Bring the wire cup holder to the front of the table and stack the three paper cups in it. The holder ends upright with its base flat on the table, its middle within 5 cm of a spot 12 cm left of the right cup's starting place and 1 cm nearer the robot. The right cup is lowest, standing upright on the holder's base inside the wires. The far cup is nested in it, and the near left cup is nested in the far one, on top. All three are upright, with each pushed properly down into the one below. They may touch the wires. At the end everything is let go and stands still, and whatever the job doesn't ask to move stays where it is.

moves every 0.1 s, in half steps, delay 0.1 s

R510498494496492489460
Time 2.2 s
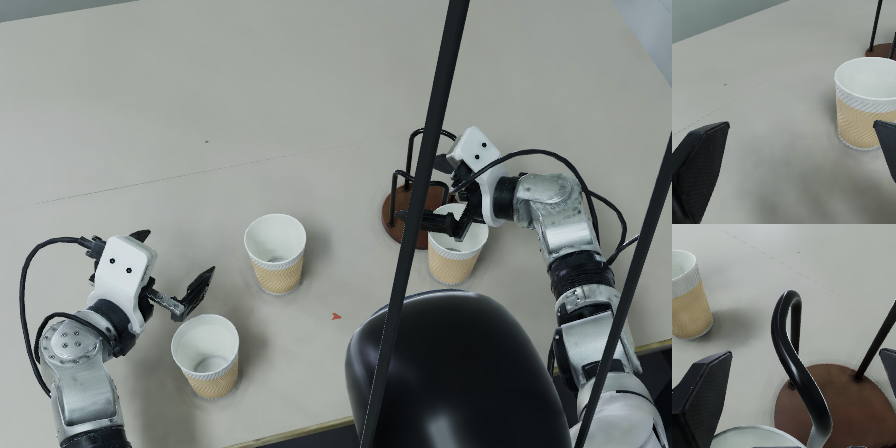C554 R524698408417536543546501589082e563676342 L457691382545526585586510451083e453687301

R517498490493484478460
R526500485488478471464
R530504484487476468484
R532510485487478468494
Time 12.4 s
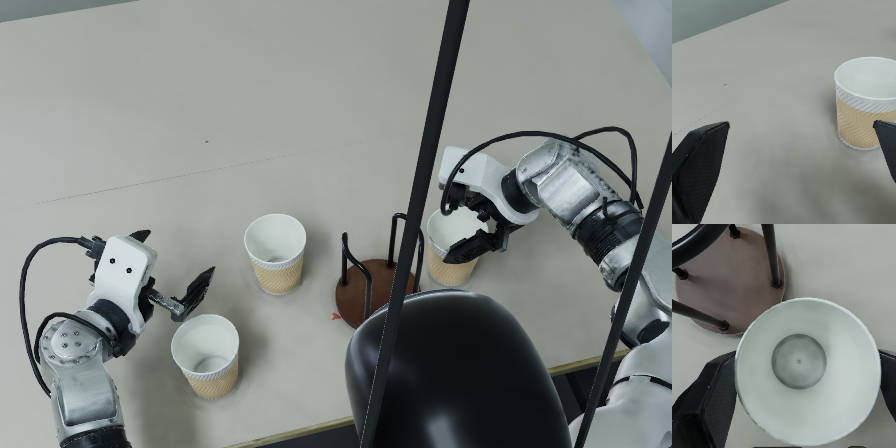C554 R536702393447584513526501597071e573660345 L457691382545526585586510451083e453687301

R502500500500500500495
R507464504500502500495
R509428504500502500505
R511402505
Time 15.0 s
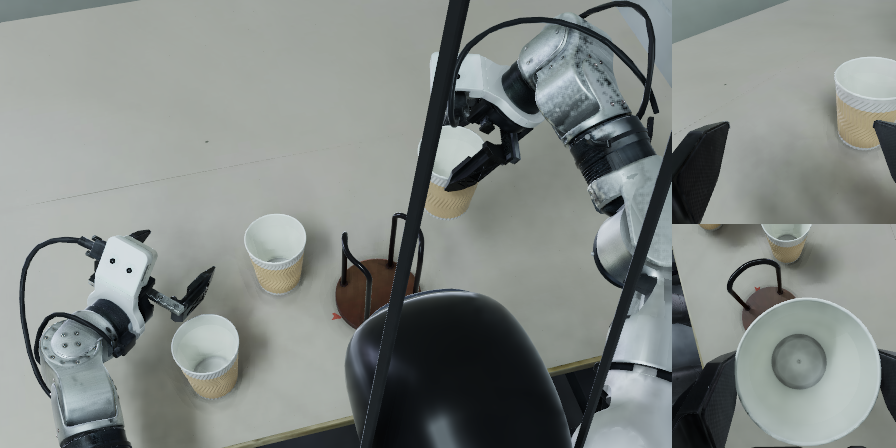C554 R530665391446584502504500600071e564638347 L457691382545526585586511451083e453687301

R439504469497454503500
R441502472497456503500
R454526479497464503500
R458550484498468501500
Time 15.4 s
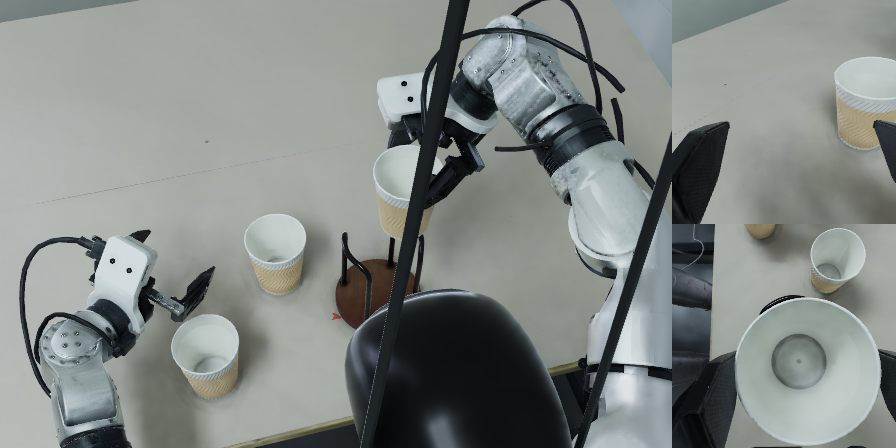C554 R518667384448584484472501596071e555635347 L457691382545526585586511451083e453687301

R475540494499480504500
R490546500501490504500
R501558506
R499574504
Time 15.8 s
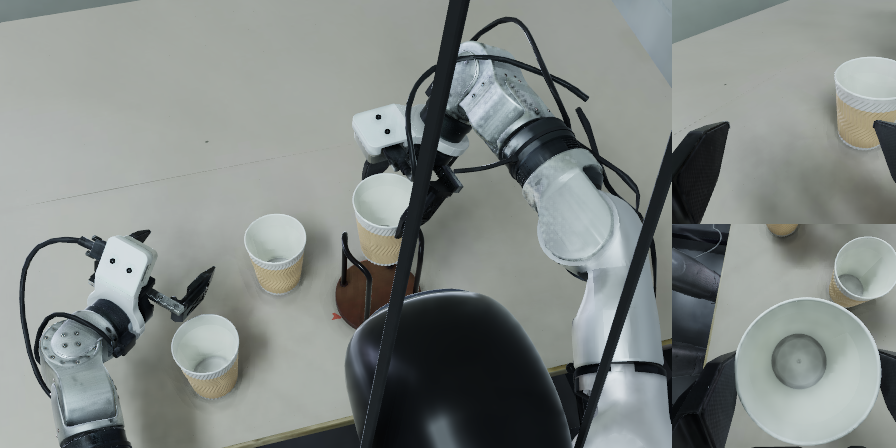C554 R513676382451584477460502592071e551639349 L457691382545526585586511451083e453687301

R499576504
R501576506
R501576506
R498562508
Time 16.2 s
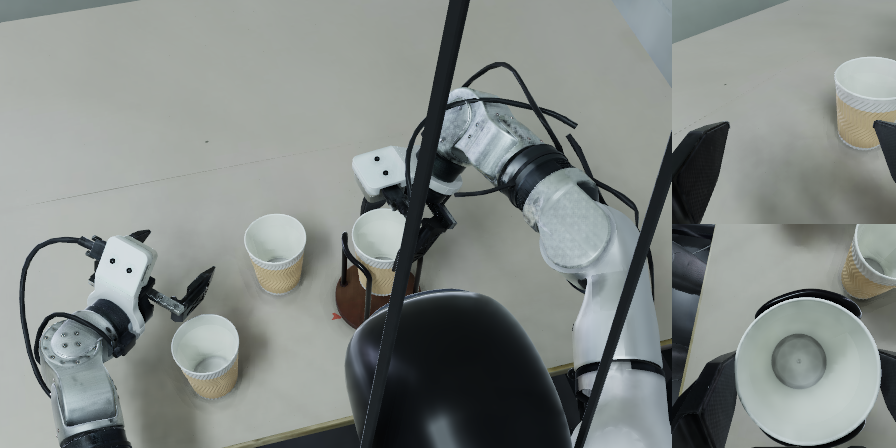C554 R514691382451583475459503591071e553645350 L457691382545526585586511451083e453687301

R498546510
R502530511
R502522511
R500510510
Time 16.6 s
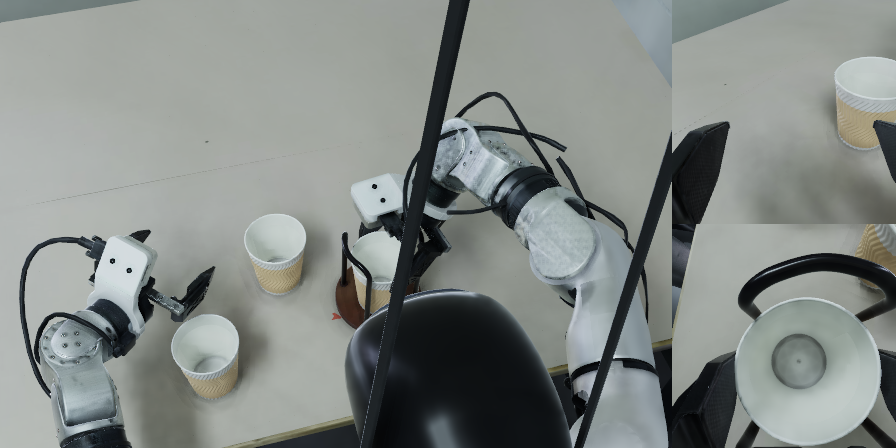C554 R513700382450583475459503591071e552651350 L457691382545526585586511451082e453687301

R500504508
R501504506500504500514 L511480505493502503500
R503502505500504500512 L522460509487504503500
R503500507500504500508 L545472517475510509500
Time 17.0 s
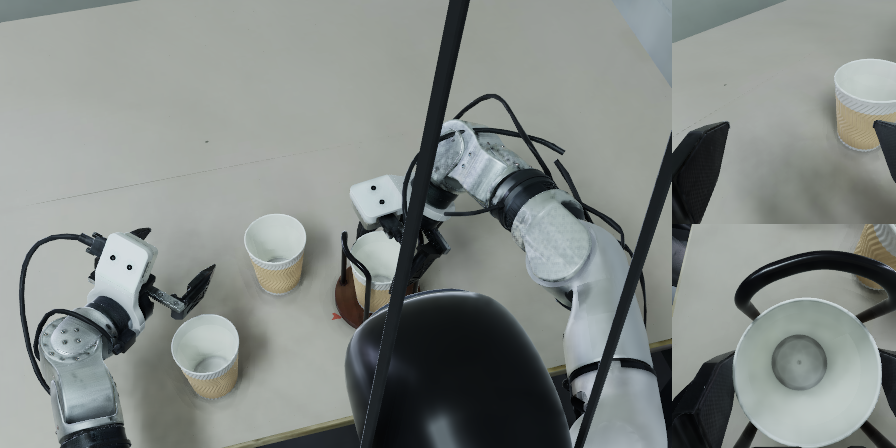C554 R513700382450583476459502591077e552651350 L458689383546527585586511450083e453685302

R504496507 L561500520465512510500
R518470512 L565518519460512511500
R531444517501506502500 L561526518460510515500
R531440517501504502500 L546526513469508511500
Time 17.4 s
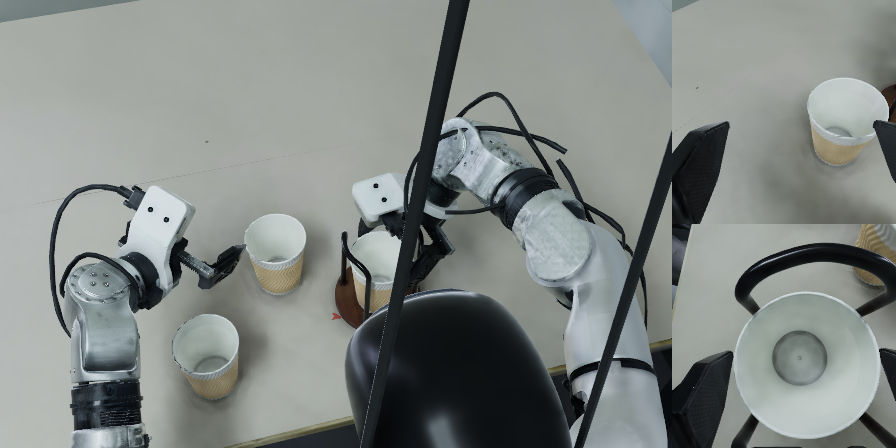C554 R515698383451584476460502591081e553651350 L468686387549544575582507443083e453679310

R537444509497510514500 L546528515468506513500
R546446505493518523500 L550526516466508515500
R541452501493518523500 L544520514470506514500
R527464492492516527500 L540524513470504516500
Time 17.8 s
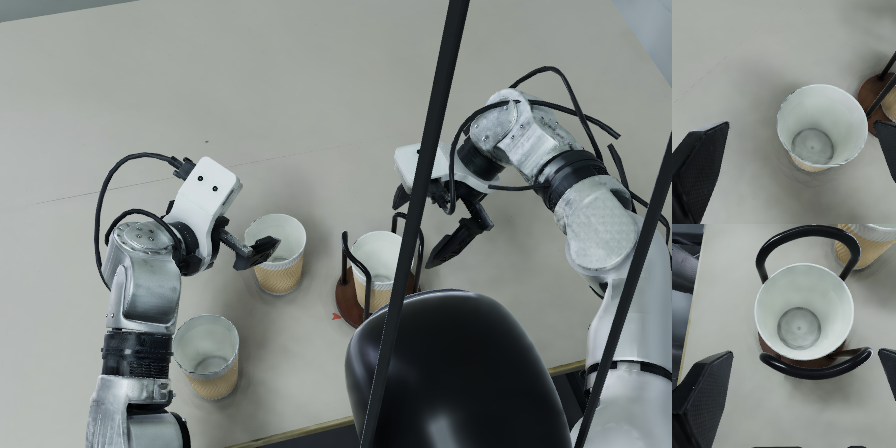C554 R524689385444580479467502594081e560646349 L477688390549560563578503437083e457673319

R535464492492522533500 L551526518465506519500
R550460495493530539500 L540518513474506515500
R547462490493528539500 L509520504483500510500
R541462491495526538500 L492512498495498505500
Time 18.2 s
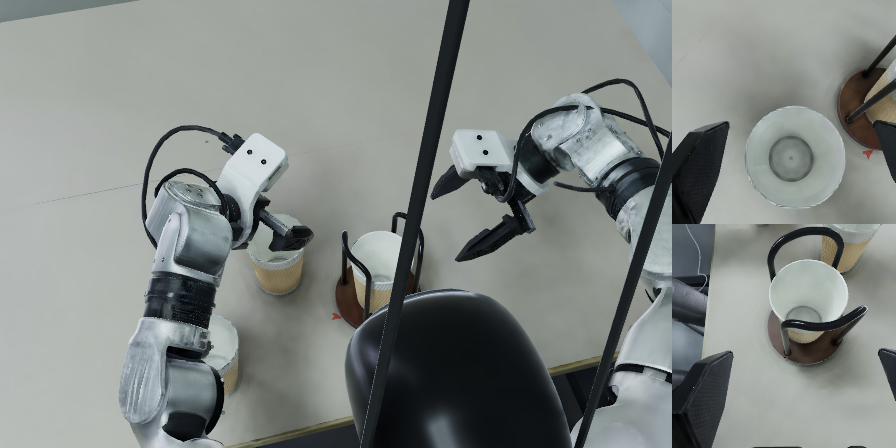C554 R533684383429568485481502598081e572644345 L485691393546572551575499434082e463666326

R534464494498522534500
R526470496499518531500
R513478499501512521500
R510480500502510519500
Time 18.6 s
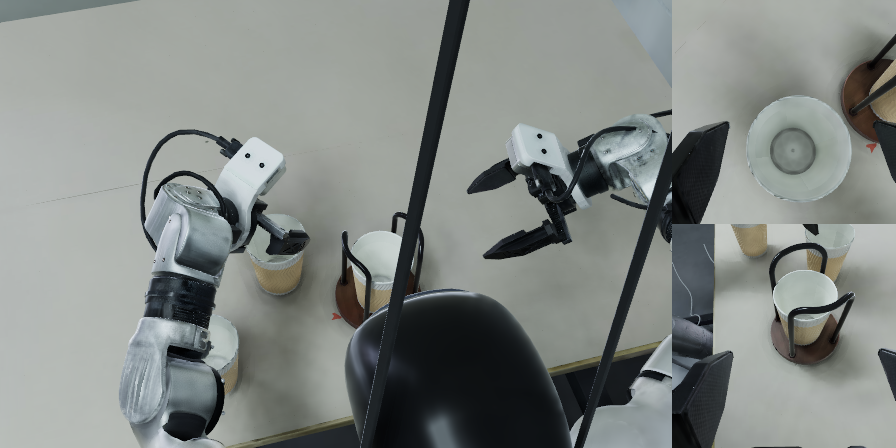C554 R539681382418556493493503600081e581644340 L484692392545574550575499434083e463666326

R512480501502510517500
R516480502502510517500
R512482503503510515500
R512484503503508515500
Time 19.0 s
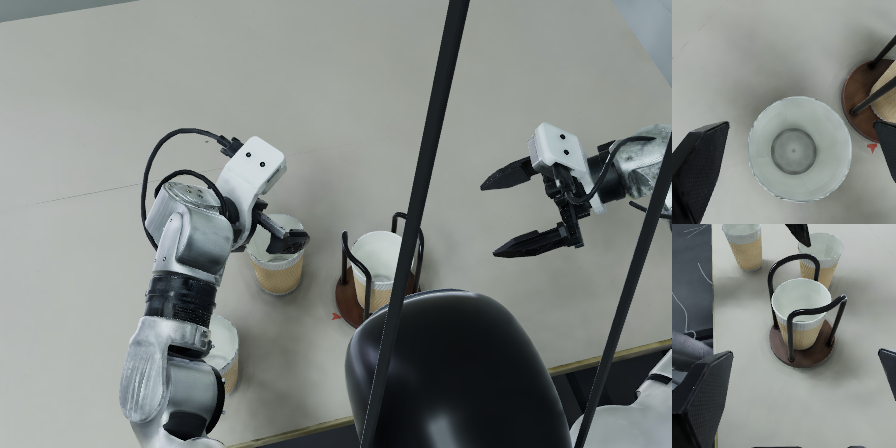C554 R542679381413549498498502600081e584644337 L484692392545574550575499434083e463666326

R512484503503510515500
R514482503503510515500
R510484502502508511500
R503488503503504507500
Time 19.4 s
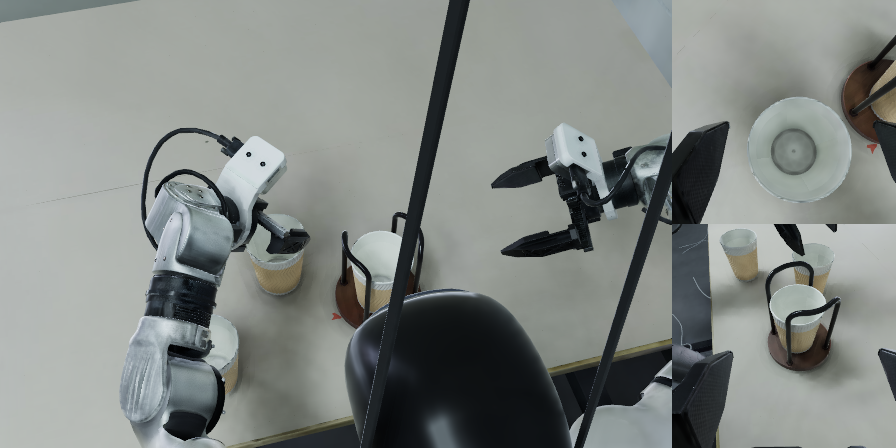C554 R544677381410544501502502600081e585644335 L484692393545574550575499434083e463666327

R501490502
R501492504
R501492504
R501492504
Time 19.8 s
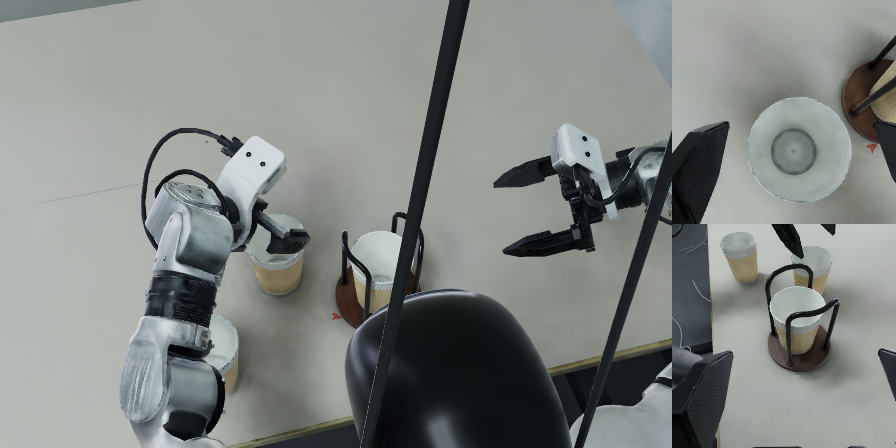C554 R544677381410543502503502600081e586644335 L484692393545574550575499434082e463666327

R501494504
R501496502
hold
hold
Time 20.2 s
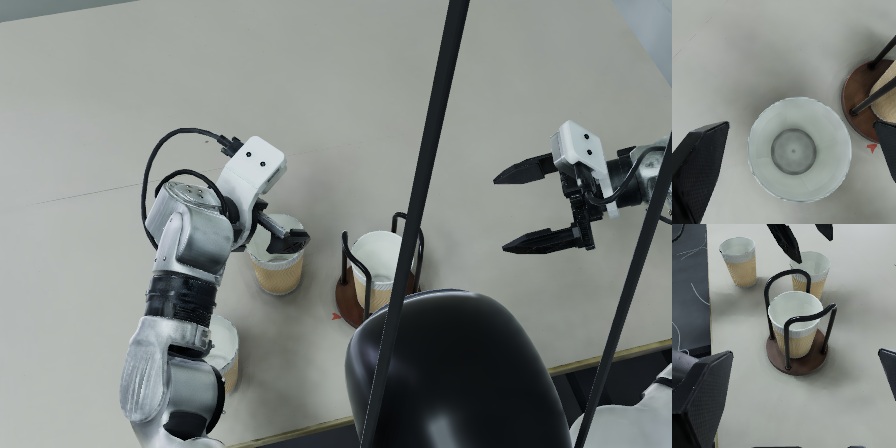C554 R544676381409542503503501600081e586644335 L484692393545574550575499434083e463666326

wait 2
L500524500
L500546498
L500550500
L500538502
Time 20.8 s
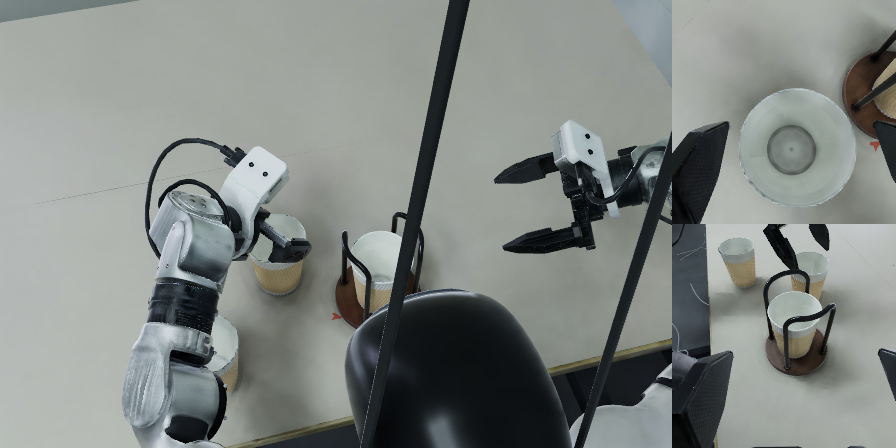C554 R544676381409542503504501600081e586644335 L485697392545575549575498434083e464668326

L499520504
L498512501
L498504501500498498495
L498504500500498498495
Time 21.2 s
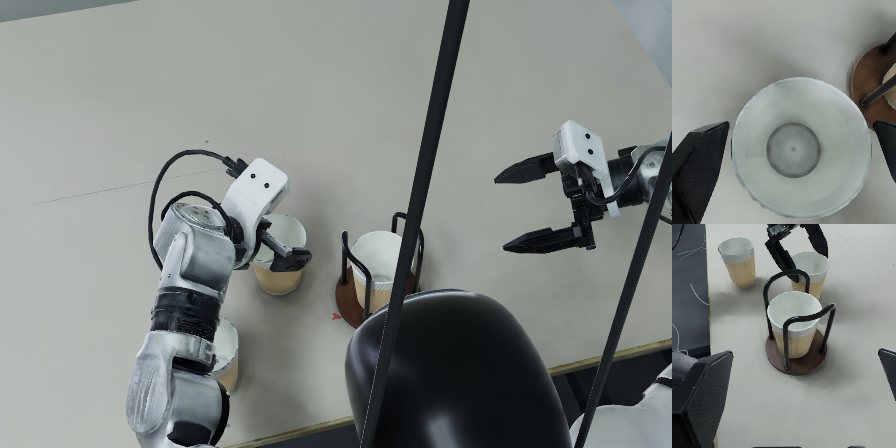C554 R544676381409542503504501600081e586644335 L485700392545574550575499434082e464670325

L498504500500500500490
L498504500500500500490
L500502500500500500490
L500502500500500500490
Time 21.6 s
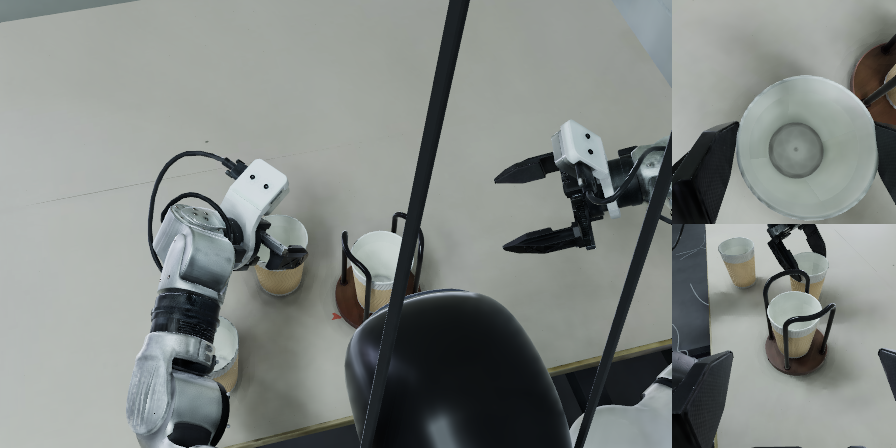C554 R544676381409542503504501600081e586644335 L485701392545574550575499434071e464670325

L500502500500500500495
L500500500500500500495
L500458500500502500495
L500416498500506500505
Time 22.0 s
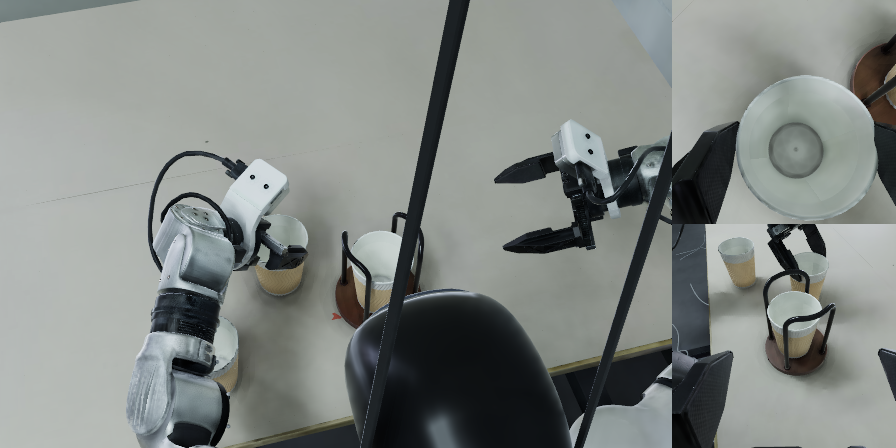C554 R544676381409542503504501600081e586644335 L485701392545574550575499434071e464670325

L500384498500508500500
L501384496498508500500
L506392493496510501500
L506398491494510501500
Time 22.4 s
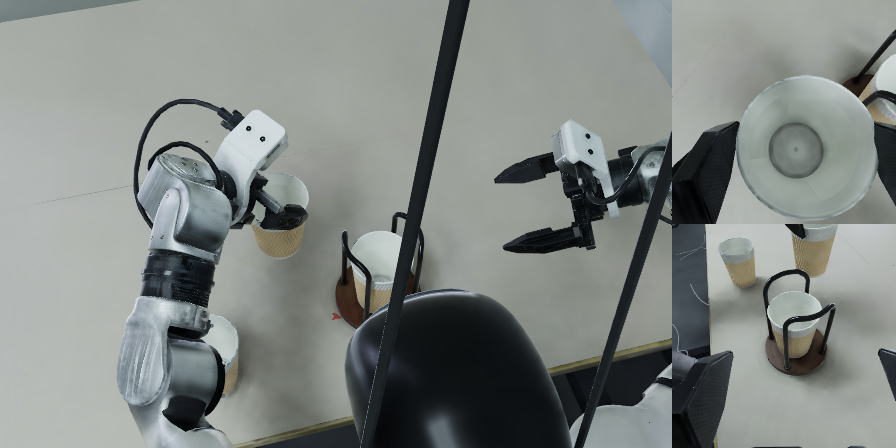C554 R544676381409542503504501600081e586644335 L486680393548573549571500430071e464658328

L532430485496516501500
L556462480496522501500
L564482480496522501500
L570484479498524501500
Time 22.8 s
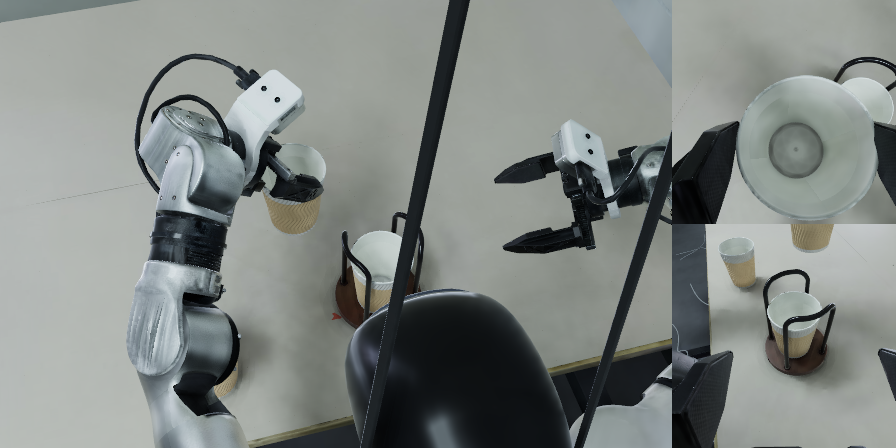C554 R544676381409542503504501600081e586644335 L492667391553573542564499423071e468649330

L575492478500524500500
L570498479500522500500
L551496485500516500500
L542498487498512500500
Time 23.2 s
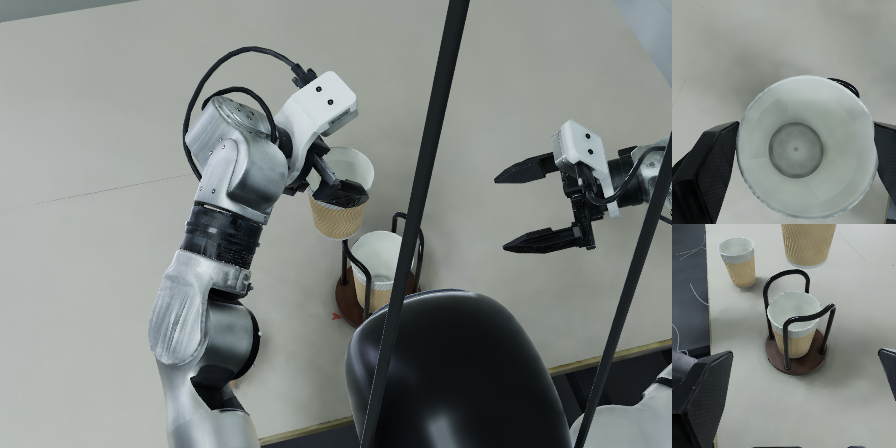C554 R544676381409542503504501600081e586644335 L504666388557574535552499415071e472648331

L538496488500512500500
L540496489500512498500
L533496489500510498500
L528494492500508498500
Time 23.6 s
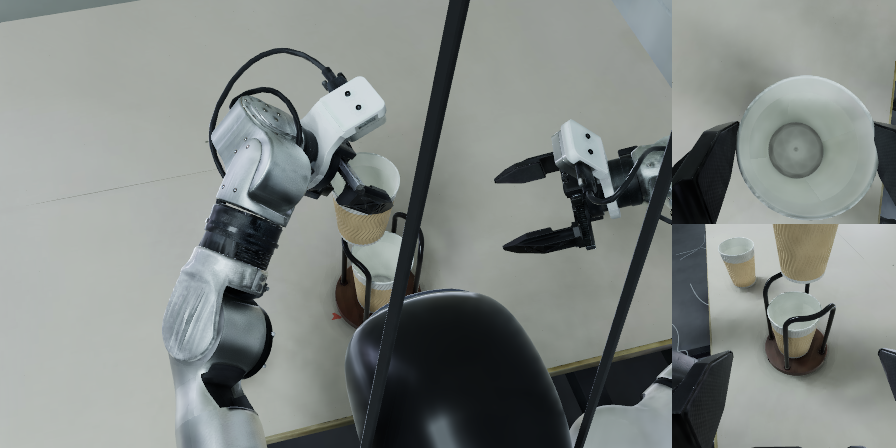C554 R544676381409542503504501600081e586644335 L510667386560574531547499412071e475648332

L524494493500508500500e504486499
L522494493500506500500e504484499
L520498492498506500500
L518500494499506498500
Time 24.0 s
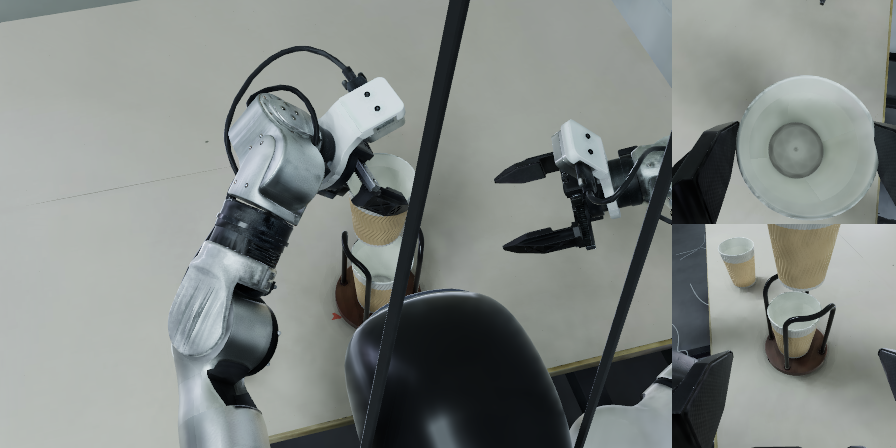C554 R544676381409542503504501600081e586644335 L514666385561574529543500410071e476647332

L515498495
L511496496
L507496497
L504496499
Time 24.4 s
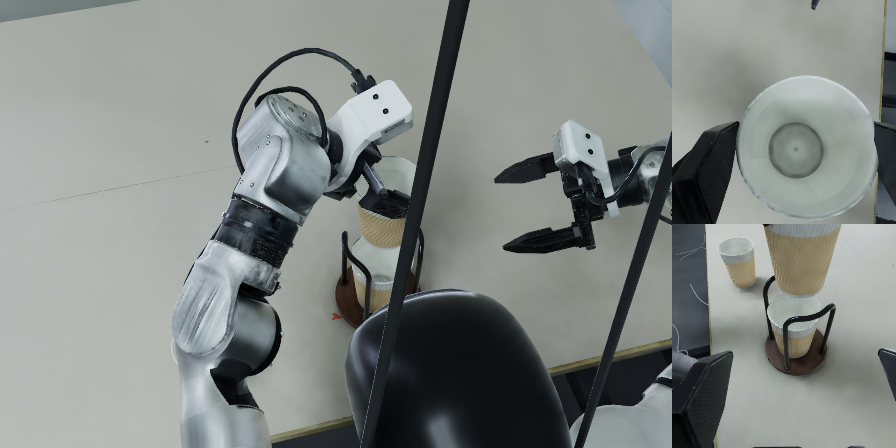C554 R544676381409542503504501600081e586644335 L516666384562574527541499409071e477647332

L504496499
L502496499
hold
hold
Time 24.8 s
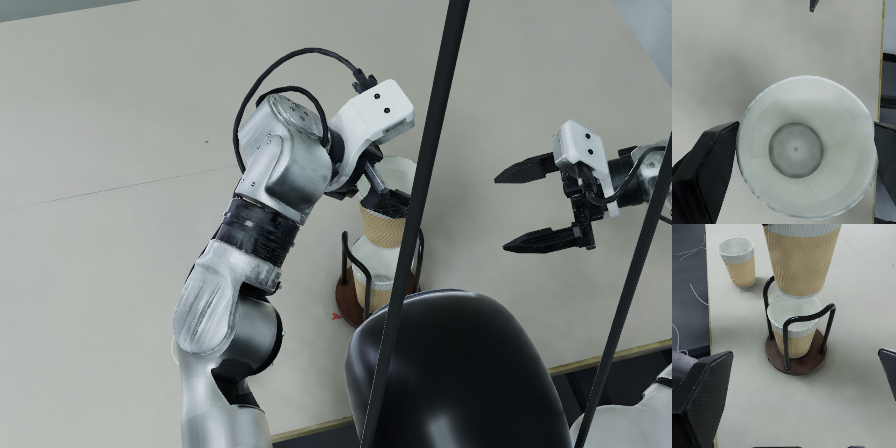C554 R544676381409542503504501600081e586644335 L517666384562574527541499409071e477647332

hold
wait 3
L496528501498502500500
L491556502496502501500
L494578501
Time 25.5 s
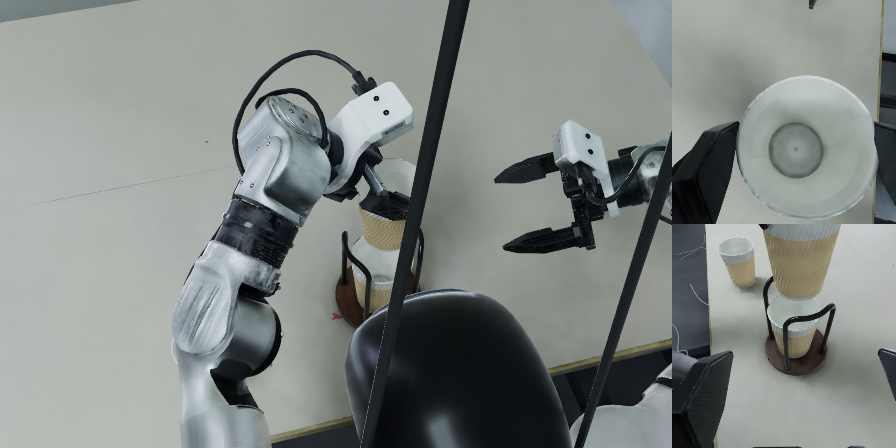C554 R544676381409542503504501600081e586644335 L517667384562574526541498409071e477647332

L498580501
L502568500
L504564501
L504570501
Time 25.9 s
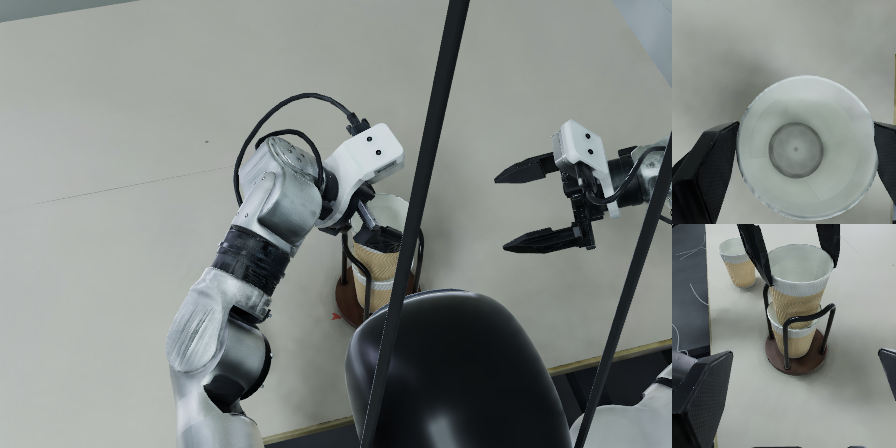C554 R544676381409542503504501600081e586644335 L515681384562575524541496409071e474657332

L504552501
L506536501
L506530501
L504530501
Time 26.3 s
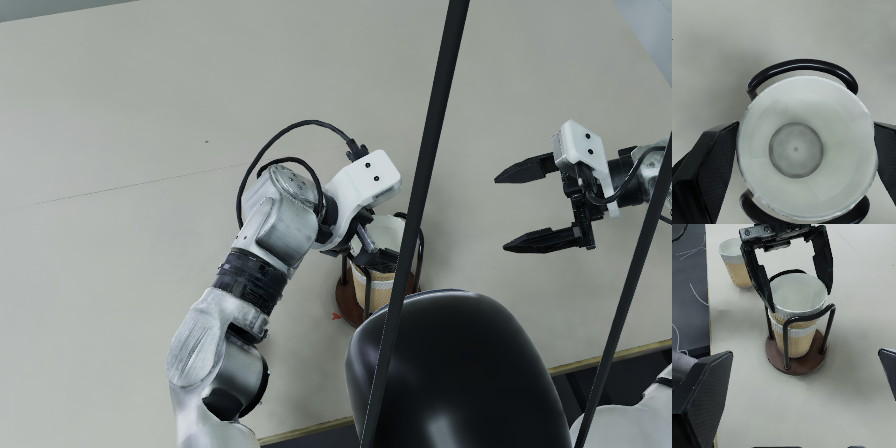C554 R544676381409542503504501600081e586644335 L516692384562574524540496409071e473663331

L502524500
L502514500
L500512500
L500508500500500500514
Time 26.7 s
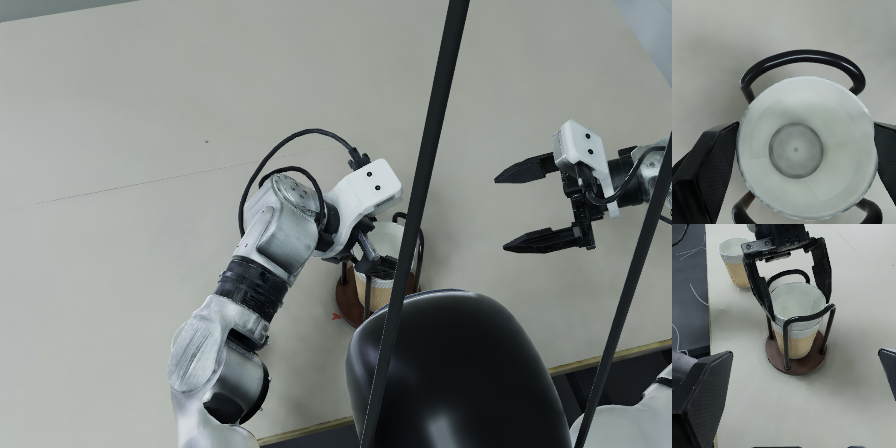C554 R544676381409542503504501600081e586644335 L516694384563574524539497408071e473665331

L500504500500500500512
L500504500500500500508
hold
L481478494
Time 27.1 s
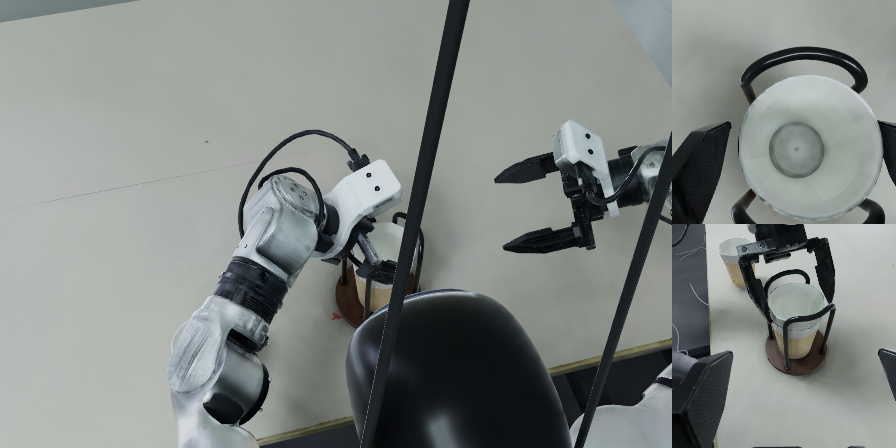C554 R544676381409542503504501600081e586644335 L516694384563574525540497408081e472665330

L462452485
L442448474
L442458468
L455474473
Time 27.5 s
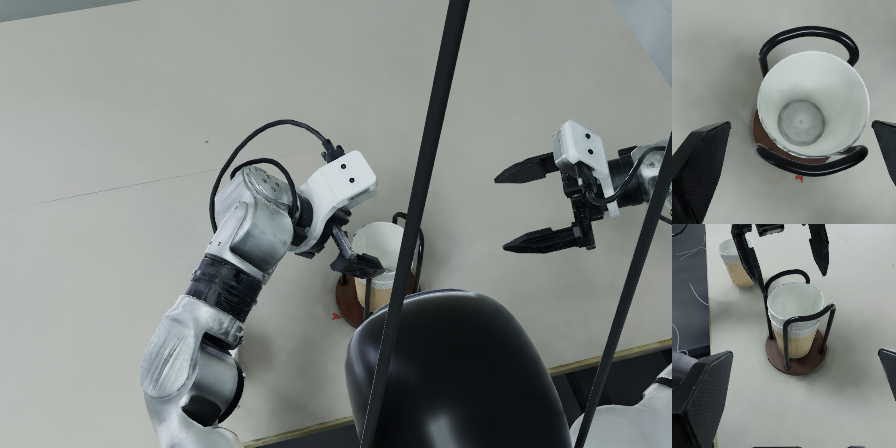C554 R544676381409542503504501600081e586644335 L507688382561575526541498409081e467663329

L454490469
L449500464501502494500
L441502464
L450500460505504495500
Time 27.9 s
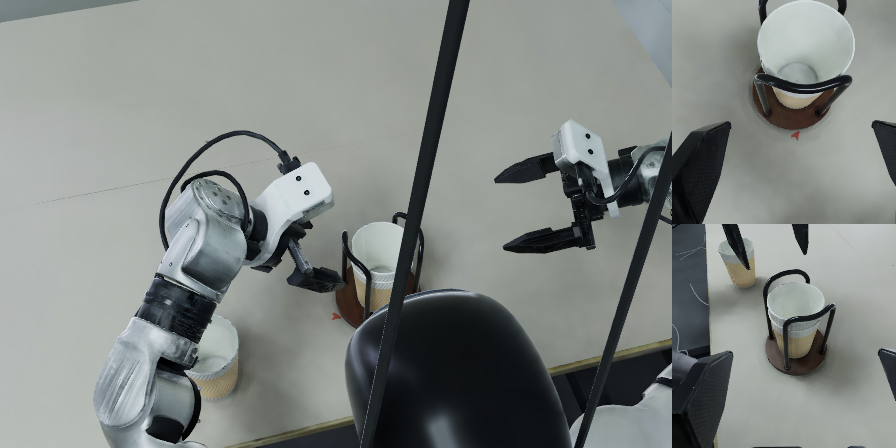C554 R544676381409542503504501600081e586644335 L498687377561575525541497409081e459663324

L446500459505504495500
L442502456505502495500
L444500458505502495500
L442500458505502495500
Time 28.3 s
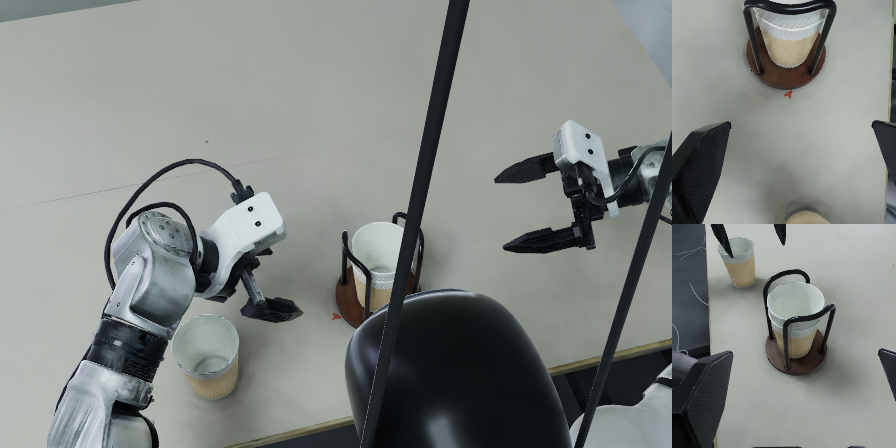C554 R544676381409542503504501600081e586644335 L486689368562574526541497409081e450666314

L445500461505502495500
L465496473505502495500
L472494479505502495500
L472496481
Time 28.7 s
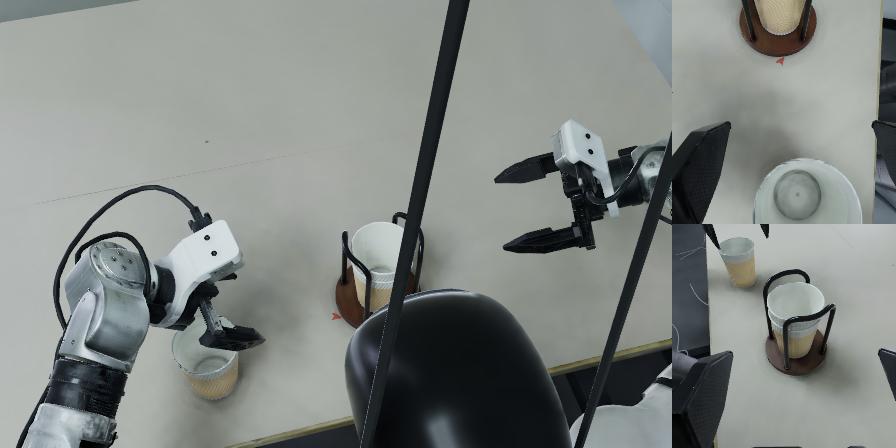C554 R544676381409542503504501600081e586644335 L477690362563573526540498409081e445666306

L468500480e484486470
L475498486e487484474
L478502487
L486504491
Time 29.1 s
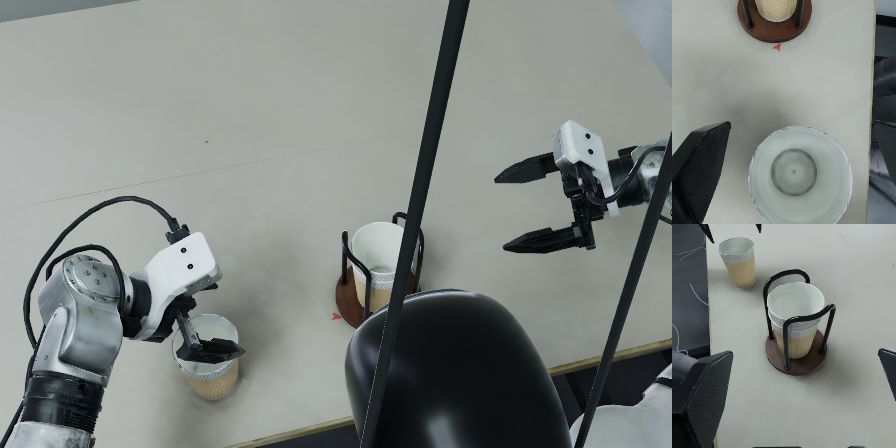C554 R544676381409542503504501600081e586644335 L472690359563573526540499408081e443665302

L482504490
L482502490
L482498490
L483498492
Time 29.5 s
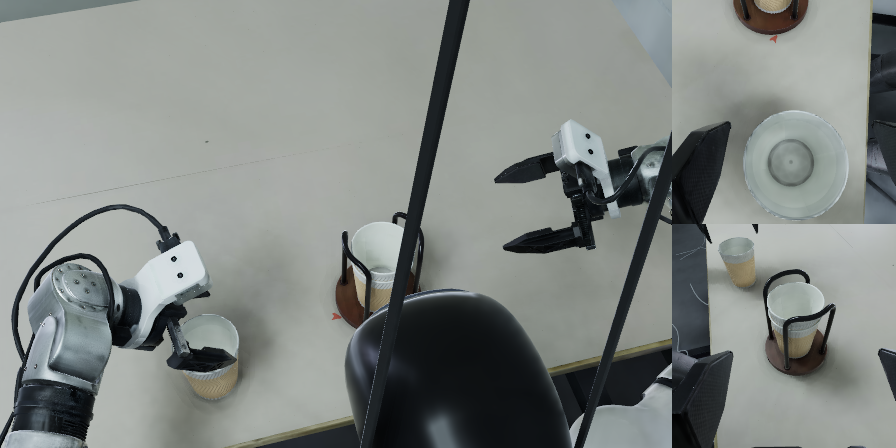C554 R544676381409542503504501600081e586644335 L470691357564573526539498408081e442664300

L489498495
L492498498
L496496501
L494496501
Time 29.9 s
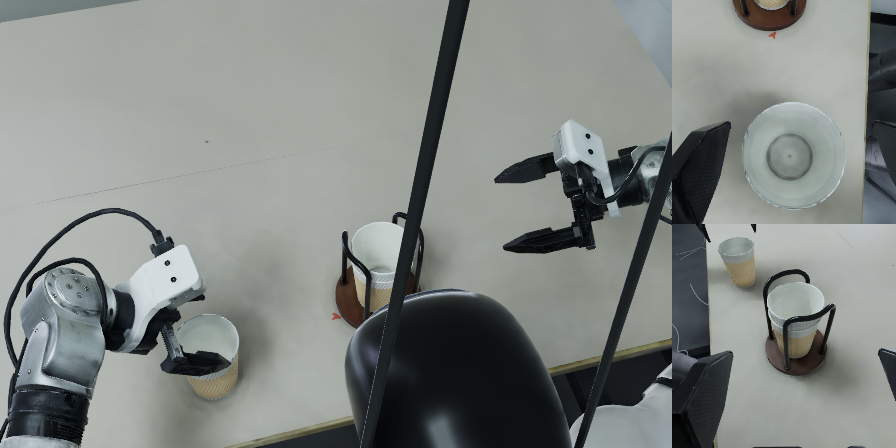C554 R544676381409542503504501600081e586644335 L469691356564572526539499408081e442664299

L494498501
L496498501
Le497492493
Le497492495
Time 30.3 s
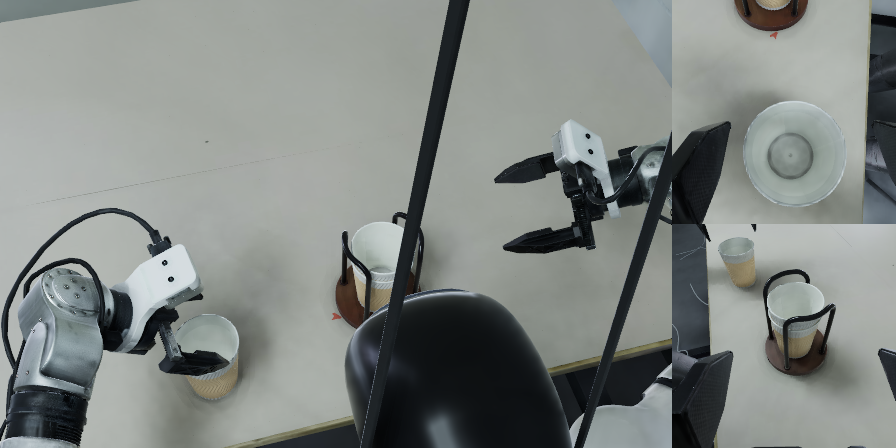C554 R544676381409542503504501600081e586644335 L468691356564572527540499408081e442664299

hold
hold
hold
hold
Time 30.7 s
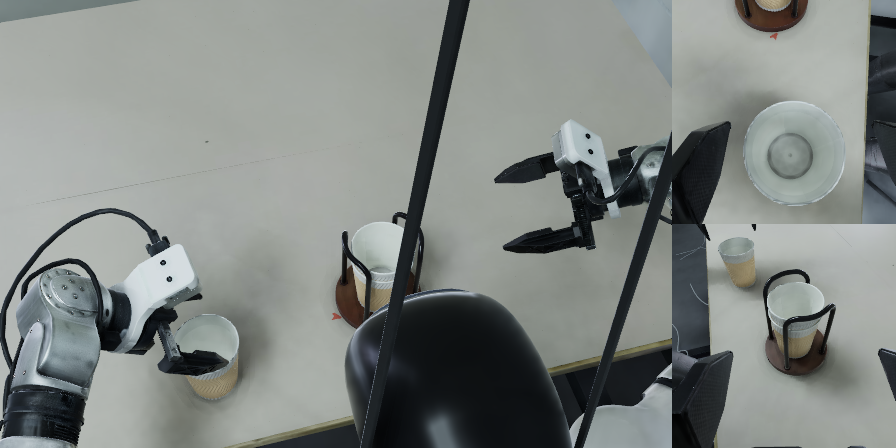C554 R544676381409542503504501600081e586644335 L468691356564572527540498408081e441664298

L498526501
L497550503
L497554503
L495544503
L496524501
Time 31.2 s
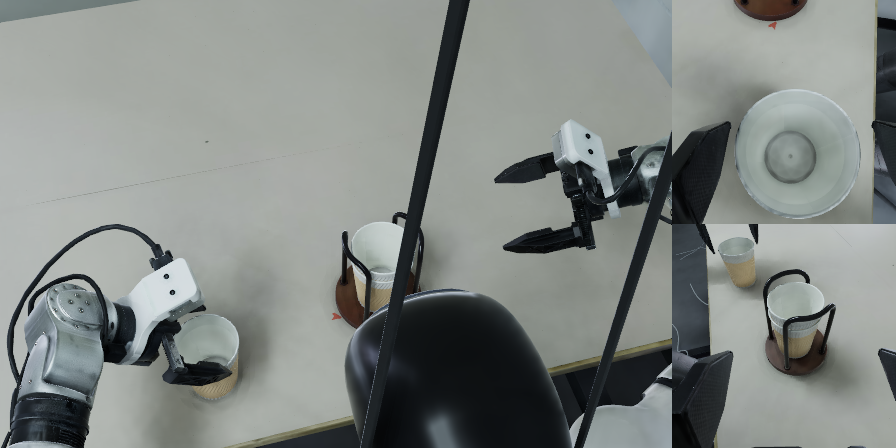C554 R544676381409542503504501600081e586644335 L468698356566571527540497408081e442666298

L498514501
L498506501501500502495
L498506500500500502495
L498504500500500502490
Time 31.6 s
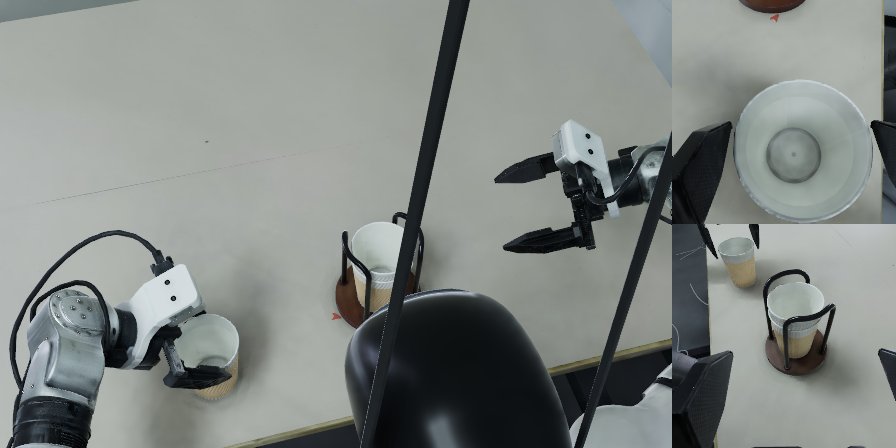C554 R544676381409542503504501600081e586644335 L468700357565571527540498408078e442667298

L498502500500500502490
L498502500500500500490
L500502500500500500490
L500502500500500500495
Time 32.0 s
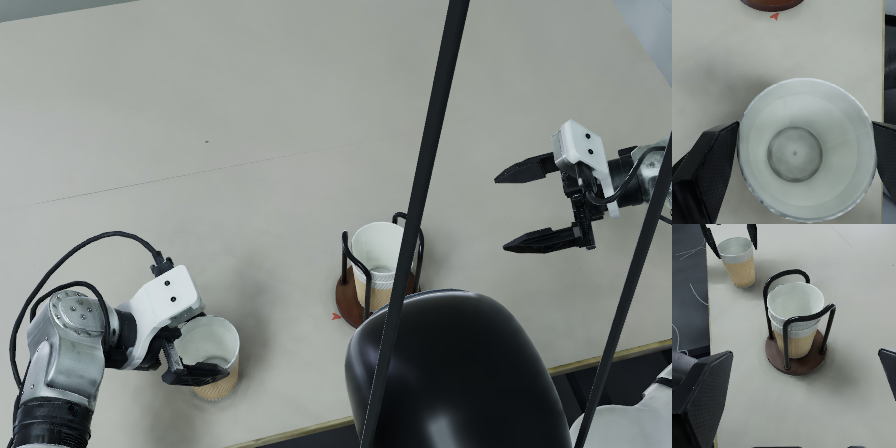C554 R544676381409542503504501600081e586644335 L468700357565571527540498408071e442667298

L500502500500500500495
L509458504500500500495
L518414510500500500505
L526380512
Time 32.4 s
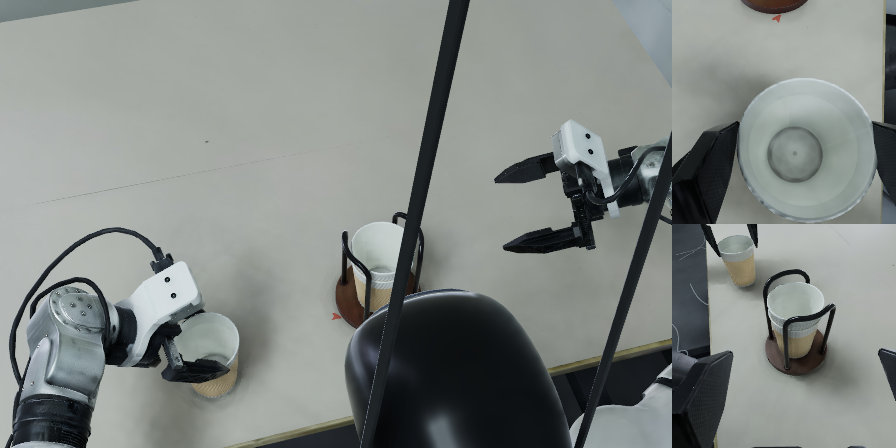C554 R544676381409542503504501600081e586644335 L468697358564572528540499409071e442666299

L530374511
L542384514
L553396520495500497500
L564432525495502497500
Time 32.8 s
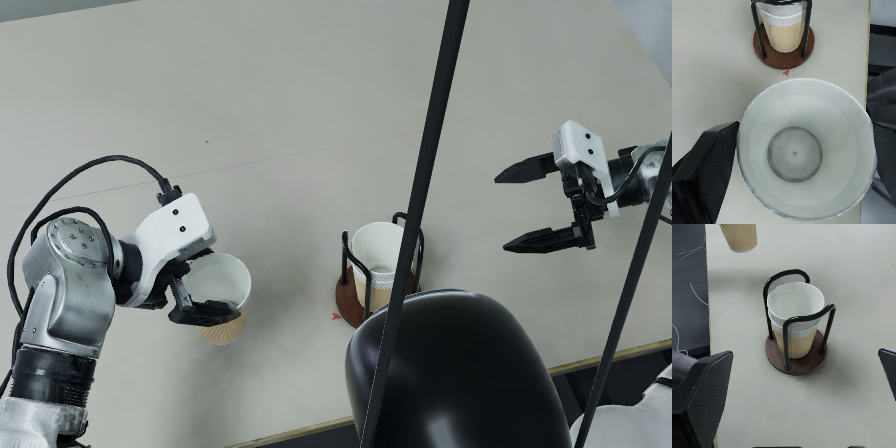C554 R544676381409542503504501600081e586644335 L475674362564571529539502408071e443657306

L560462532492498500500e530460548
L558476534494496501500e531464544
L568486534494498499500
L572500535495500497500
